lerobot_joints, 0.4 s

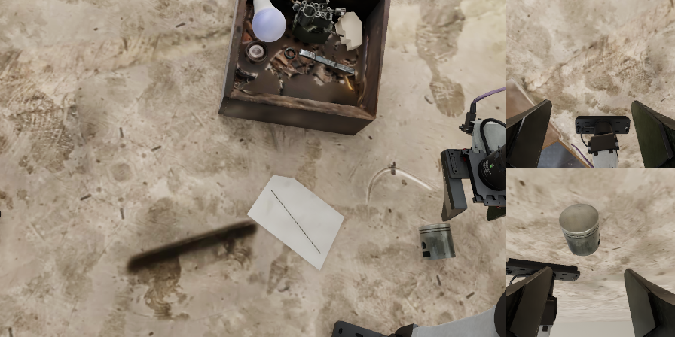R joints -3 105 85 -78 5 -21, 270 -443 122, -14 -8 -99, 32 -95 3, 79. L joints 12 86 110 -88 6 10, 269 447 310, 44 -1 -90, 0 -100 2, 87. Camera 11 3 866, 27 -9 -96, 30 -94 17
{"right_j1.pos": -3.2, "right_j2.pos": 105.0, "right_j3.pos": 85.4, "right_j4.pos": -78.5, "right_j5.pos": 4.9, "right_j6.pos": -21.4, "right_grip.pos": 90, "left_j1.pos": 12.0, "left_j2.pos": 85.7, "left_j3.pos": 109.5, "left_j4.pos": -88.4, "left_j5.pos": 5.9, "left_j6.pos": 10.3, "left_grip.pos": 100}

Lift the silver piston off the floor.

{"right_j1.pos": -1.6, "right_j2.pos": 107.7, "right_j3.pos": 81.9, "right_j4.pos": -79.7, "right_j5.pos": 7.4, "right_j6.pos": -22.8, "right_grip.pos": 90, "left_j1.pos": 12.0, "left_j2.pos": 85.7, "left_j3.pos": 109.5, "left_j4.pos": -88.4, "left_j5.pos": 5.9, "left_j6.pos": 10.3, "left_grip.pos": 100}
